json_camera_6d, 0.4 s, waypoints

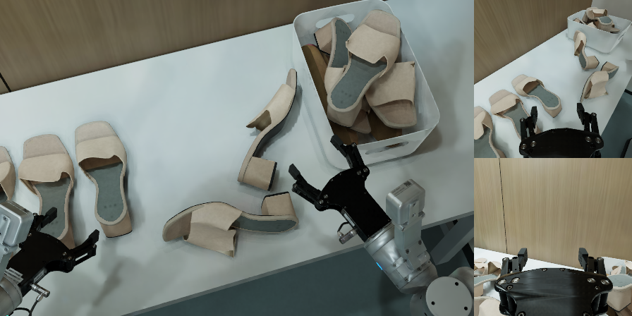R 117 3 894, -59 -75 30, 81 -54 23, 71. L -249 105 923, 42 -49 76, 88 41 -22, 70. Camera 1055, 0 -45 -89
{"right": {"position": [0.117, 0.003, 0.894], "rotation": [0.010, -0.375, -0.927, 0.809, -0.541, 0.228], "gripper": 0.071}, "left": {"position": [-0.249, 0.105, 0.923], "rotation": [0.207, -0.768, -0.606, 0.885, 0.412, -0.219], "gripper": 0.070}}

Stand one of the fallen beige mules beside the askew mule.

{"right": {"position": [0.116, 0.007, 0.901], "rotation": [-0.008, -0.400, -0.916, 0.778, -0.578, 0.246], "gripper": 0.071}, "left": {"position": [-0.256, 0.104, 0.920], "rotation": [0.215, -0.762, -0.611, 0.880, 0.423, -0.217], "gripper": 0.071}}
